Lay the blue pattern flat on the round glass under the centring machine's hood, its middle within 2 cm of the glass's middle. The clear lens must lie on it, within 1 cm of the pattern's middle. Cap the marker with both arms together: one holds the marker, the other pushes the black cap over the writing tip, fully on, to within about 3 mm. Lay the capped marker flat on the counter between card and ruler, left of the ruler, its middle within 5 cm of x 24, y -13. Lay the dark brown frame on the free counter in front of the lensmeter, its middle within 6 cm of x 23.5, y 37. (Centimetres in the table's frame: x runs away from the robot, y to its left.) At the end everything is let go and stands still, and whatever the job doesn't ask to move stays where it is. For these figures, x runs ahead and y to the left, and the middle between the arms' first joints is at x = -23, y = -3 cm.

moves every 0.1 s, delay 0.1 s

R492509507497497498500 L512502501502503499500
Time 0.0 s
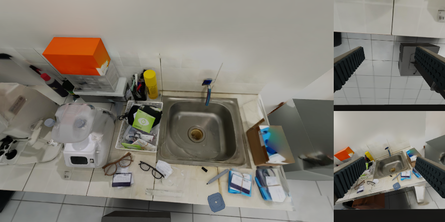C562 R573571181499534594592536488076e618589101 L332643234501600503600499501077e299609202

R483518514495493495500 L523503502504506497500
R473530523491489492500 L538506503506511495500e500499501
R466538529488486491500 L549508504508514494500e501499502
R464542531487485491500 L551508503509514494494
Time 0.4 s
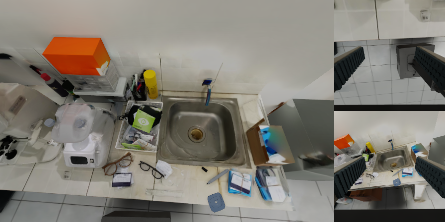C562 R564580189490544589596527498076e618584101 L345645235508599510599493488077e300610203

R464542531487485490500 L555508503509515493494
R465543530487486489500 L556508503509516493494
R468543530488487490500e461406499 L556508504509515493500
R469544530488487490500 L551508504510514494500e483457504
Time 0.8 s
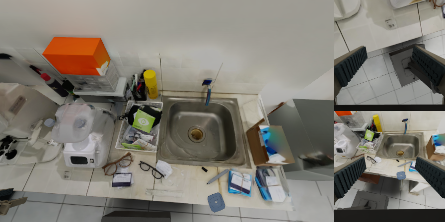C562 R547597203477561576597514518076e609560100 L370648237523595519592485464071e304611205

R465545529488486489500 L550509504510515495500e505489506
R464545529487486489500 L552508505510515494495
R464545529486485489500 L556509503509515493495
R463544529487485489500 L555509502509515494494e535541502
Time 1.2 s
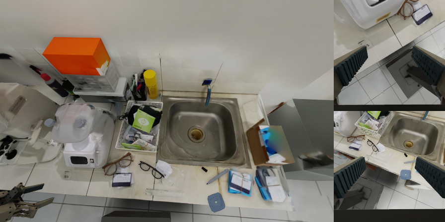C562 R532615217474577558593504536076e594527128 L394652239538589527580484442069e306607207

R463543529487485490500 L555509502509515493500e539546498
R463542529487484490500e467511590 L557509502508515492500
R463542530488485490500 L556509503508515493500
R462542529488485490500 L556508503509515494495e537532491
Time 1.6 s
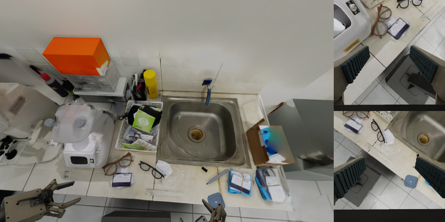C562 R517633230477590536582499557076e578525168 L418655240553580528562485423065e320622206

R462542528487484490500 L555508503509515494495e540534488
R462542528490485489495 L556509501508515493495
R462542528492486487495 L555509503509515493500
R462542527496487484485 L551508503508513493500e534517488
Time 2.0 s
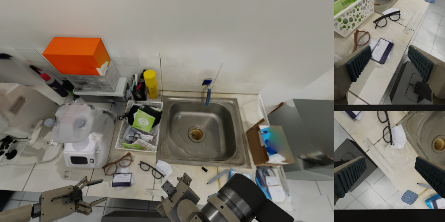C562 R502650244487598516567496574074e557541195 L442659241567570525541492409060e334632203

R462542527500487483488 L547507502507512494500e536517487
R471533519501489486486 L534505501505509496500
R478525513501492490492 L520503501503505498500
R489513507501496495495 L509502501502502499500e512506493
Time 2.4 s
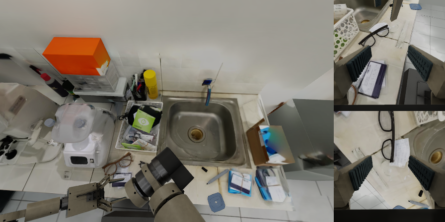C562 R489665254507599515551484584057e529558205 L459661242576562519526499403060e345636199

R497504500 L502501500e508507493
hold
hold
hold
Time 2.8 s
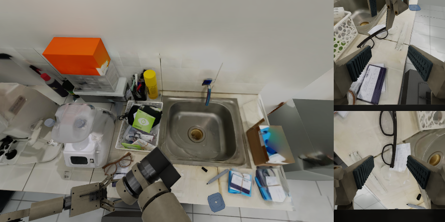C562 R487668255509598515549482585055e524562205 L461662242576561519525500403060e348638198

R501512502
R503523504500499500500
R502526502
R501525500
R500519499
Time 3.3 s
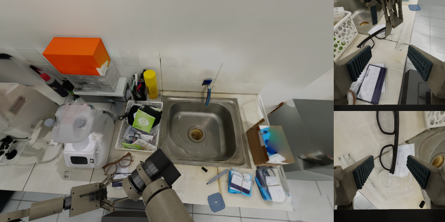C562 R488676256509598516548482586055e524567207 L461662242576561519525500403060e348638198

R500514499
R500508500499500500467
R501503500499500500467
R500501499500500500477
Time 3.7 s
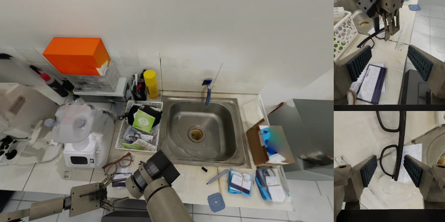C562 R488681256509598515548483586038e523571207 L461662242576561519525500403060e348638198

R500501499500500500491
R500500500500500500491
R500500500500500500491
R499486497500499500490
R498472495500498500490
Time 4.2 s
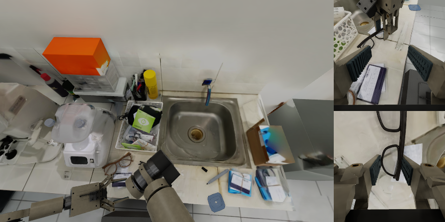C562 R488680256509598515548483586031e524570207 L461662242576561519525500403060e348638198

R497478496500487500490
R496490495500476500490
R496494493500471500490
R496494492500469500490
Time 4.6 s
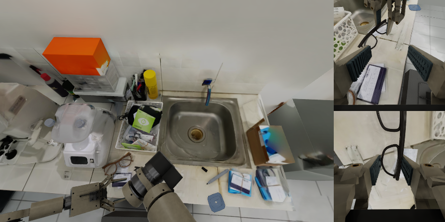C562 R486673253505599516524483595031e527563206 L461662242576561519525500403060e348638198

R496495491500472501490
R496496491500474501490
R497497494500480500490
R497498496500487500490
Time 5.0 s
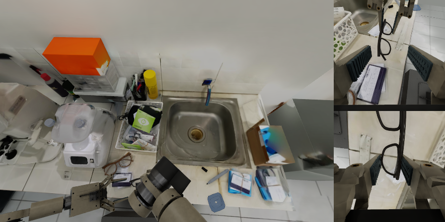C562 R485672250498599517483483597031e534560207 L461662242576561519525500403060e348638198

R498500498500494500490
hold
hold
hold
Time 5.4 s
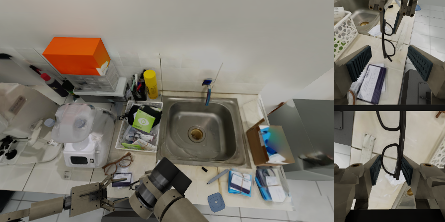C562 R484671249496599517475483595031e535560207 L461662242576561519525500403060e349638197

L506507503
L513514505
L514516505e521507489
L514516504e522508487
L513513502
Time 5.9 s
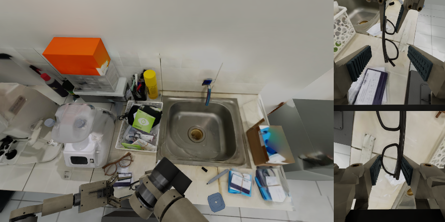C562 R484671249496599517475483595031e535560207 L465667244576562520525500403059e353639195

L510510502
L506506502500500500462
L503502501500500500462
L501500500500500500471
